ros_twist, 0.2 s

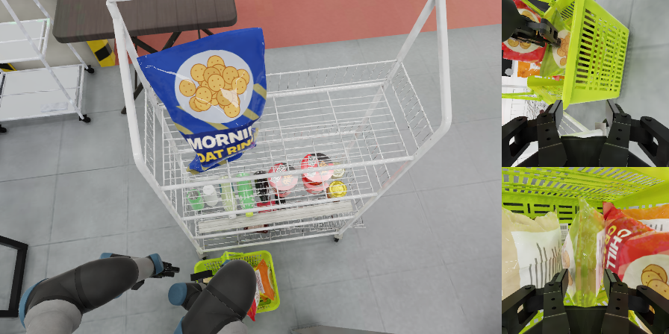R 263 93 189, 0 -52 -86, 1 -86 52, 42. L 374 300 200, -19 -82 -53, -15 56 -81, 50. Camera 152 1 1651, 42 -7 -91, -15 -99 1

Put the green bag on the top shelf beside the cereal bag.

right_twist: {linear: {x: 0.002, y: 0.000, z: 0.001}, angular: {x: 0.02, y: 0.00, z: 0.00}}
right_gripper: {position: 0.043}
left_twist: {linear: {x: 0.000, y: 0.000, z: 0.000}, angular: {x: 0.00, y: 0.00, z: 0.00}}
left_gripper: {position: 0.050}
